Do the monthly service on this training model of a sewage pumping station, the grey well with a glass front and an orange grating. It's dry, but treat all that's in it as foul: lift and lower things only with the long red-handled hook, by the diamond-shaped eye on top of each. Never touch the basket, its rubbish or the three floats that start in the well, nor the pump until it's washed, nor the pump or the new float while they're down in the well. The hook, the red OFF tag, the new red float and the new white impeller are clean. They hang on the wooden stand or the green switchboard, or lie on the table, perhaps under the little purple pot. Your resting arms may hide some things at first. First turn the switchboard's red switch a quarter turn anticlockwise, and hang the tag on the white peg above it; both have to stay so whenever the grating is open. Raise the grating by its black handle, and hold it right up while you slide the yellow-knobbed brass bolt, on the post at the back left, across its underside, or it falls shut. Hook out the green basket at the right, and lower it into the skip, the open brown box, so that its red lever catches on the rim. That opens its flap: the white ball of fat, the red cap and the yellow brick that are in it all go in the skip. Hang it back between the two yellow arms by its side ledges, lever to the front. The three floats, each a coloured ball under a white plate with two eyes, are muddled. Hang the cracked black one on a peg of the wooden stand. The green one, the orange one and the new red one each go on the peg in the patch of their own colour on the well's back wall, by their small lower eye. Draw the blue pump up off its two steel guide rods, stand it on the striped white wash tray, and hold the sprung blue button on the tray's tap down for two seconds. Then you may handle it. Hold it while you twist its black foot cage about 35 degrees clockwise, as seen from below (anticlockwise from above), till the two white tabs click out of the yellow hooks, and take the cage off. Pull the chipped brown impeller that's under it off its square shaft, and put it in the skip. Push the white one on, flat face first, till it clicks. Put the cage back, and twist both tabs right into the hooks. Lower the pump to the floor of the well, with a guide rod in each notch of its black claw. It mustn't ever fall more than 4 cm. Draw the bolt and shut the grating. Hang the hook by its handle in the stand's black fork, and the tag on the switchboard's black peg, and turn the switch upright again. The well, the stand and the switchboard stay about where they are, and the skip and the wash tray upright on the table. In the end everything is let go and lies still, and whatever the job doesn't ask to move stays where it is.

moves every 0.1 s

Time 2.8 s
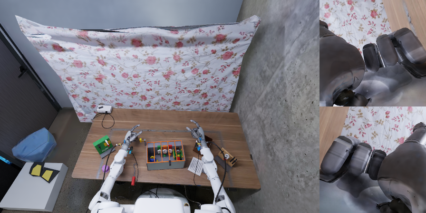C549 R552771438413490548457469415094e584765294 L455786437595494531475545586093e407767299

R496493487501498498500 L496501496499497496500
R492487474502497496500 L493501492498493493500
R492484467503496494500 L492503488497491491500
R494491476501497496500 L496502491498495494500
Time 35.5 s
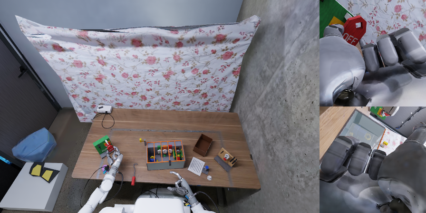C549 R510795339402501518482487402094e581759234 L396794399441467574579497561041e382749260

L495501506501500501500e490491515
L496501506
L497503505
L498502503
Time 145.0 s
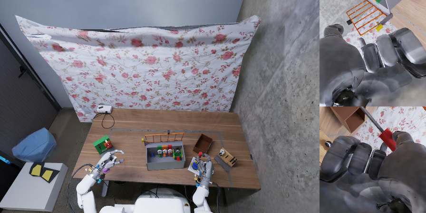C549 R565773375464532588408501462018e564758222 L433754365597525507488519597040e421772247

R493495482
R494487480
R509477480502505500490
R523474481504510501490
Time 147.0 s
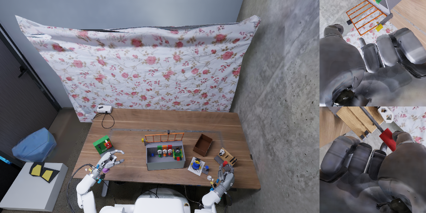C549 R609784363504529595400501504018e553762225 L433754365597525507488519597040e421772247

R523506507498505500490
R523505508498505500490
R522505509498504500490
R518505507498503500490
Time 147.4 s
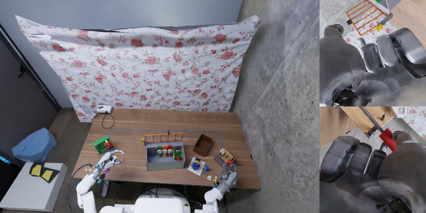C549 R617786366510532594400501510018e553766230 L433754365597525507488519597040e421772247

R515503506499503500490
R512502506
R509502506
R508502505
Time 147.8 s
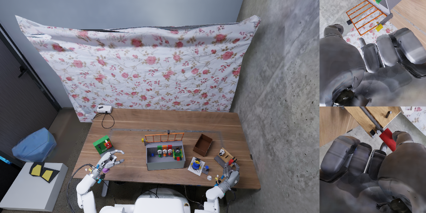C549 R621788368512533594401501512018e554768234 L433754365597525507488519597040e421772247

R507502505
R507502505
R507502505
R506501503
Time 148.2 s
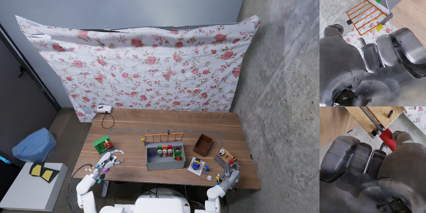C549 R623789369512533594401501512018e555768235 L433754365597525507488519597040e421772247

R503499501
R502499500
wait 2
R505500503
R510501505500499500490
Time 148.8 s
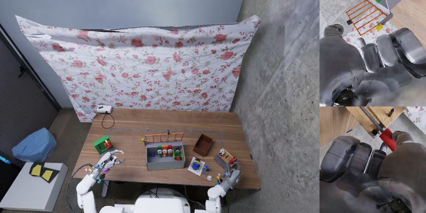C549 R624789370512533594401501512018e555769236 L433754365597525507488519597040e421772247

R512501507
R512500508
R508500506
R507500505
